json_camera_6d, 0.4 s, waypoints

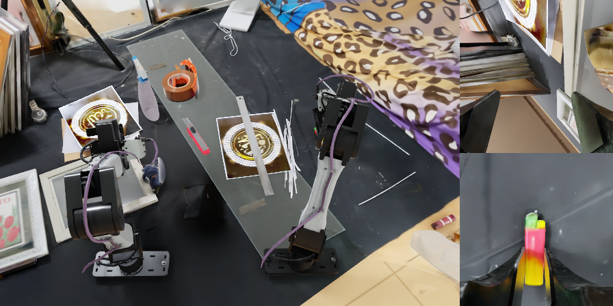R 317 -63 1347, -15 9 98, 96 -21 17, 21. L -412 -16 1174, -40 -18 90, 9 97 24, 87. Camera 1040, 0 -61 -79
{"right": {"position": [0.317, -0.063, 1.347], "rotation": [-0.224, -0.973, 0.057, 0.963, -0.212, 0.167], "gripper": 0.021}, "left": {"position": [-0.412, -0.016, 1.174], "rotation": [0.911, -0.179, 0.371, 0.092, 0.966, 0.240], "gripper": 0.087}}

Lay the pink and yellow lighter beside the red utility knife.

{"right": {"position": [0.317, -0.073, 1.334], "rotation": [-0.224, -0.972, 0.065, 0.963, -0.211, 0.168], "gripper": 0.008}, "left": {"position": [-0.412, -0.016, 1.174], "rotation": [0.911, -0.179, 0.371, 0.092, 0.967, 0.239], "gripper": 0.087}}
